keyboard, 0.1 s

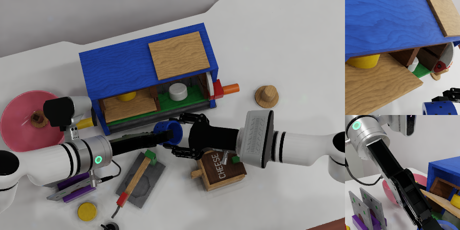R 1 825 212, -92 34 20, 22 0 98, 50. L -24 817 207, 71 61 35, 68 -71 -16, 36. Camera 947, 0 96 29, 100 0 0

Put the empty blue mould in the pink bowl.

R> x10 L> x12
